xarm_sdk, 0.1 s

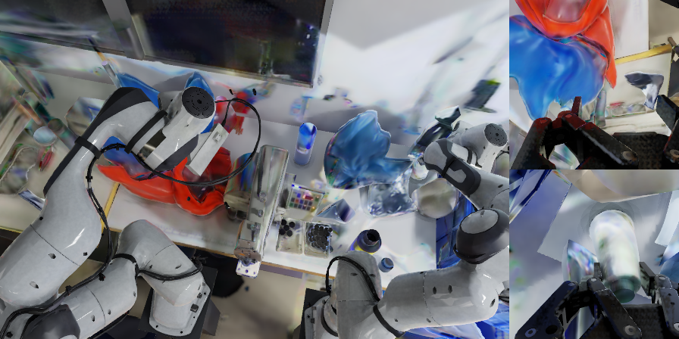R 583 -498 85, 26 16 -95, -53 85 0, 46. L 281 318 388, 12 45 -89, -96 27 0, 86. Camera -178 -31 1284, 44 9 -89, 21 -98 0
right.set_servo_cartesian([582.8, -497.9, 84.5, -179.9, 17.8, -148.0])
right.set_gripper_position(442)
left.set_servo_cartesian([280.7, 317.5, 387.6, -180.0, 27.6, -105.5])
left.set_gripper_position(829)

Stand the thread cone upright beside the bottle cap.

right.set_servo_cartesian([579.3, -497.5, 119.7, -180.2, 17.9, -148.0])
right.set_gripper_position(48)
left.set_servo_cartesian([280.7, 317.5, 387.7, -180.0, 27.6, -105.5])
left.set_gripper_position(832)
